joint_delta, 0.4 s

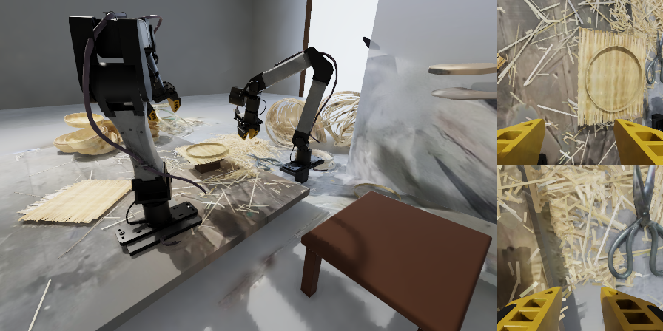R joints 33 77 52 -52 12 38, 236 -193 175, 29 -4 -95, -10 -99 1, 31. L joints -26 65 75 -73 9 -28, 211 178 330, 34 -33 -88, -7 -94 33, 56. Camera -520 437 458, 70 -59 -40, -65 -76 0

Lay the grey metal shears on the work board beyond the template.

R363429364594465358500 L499489490507516515501
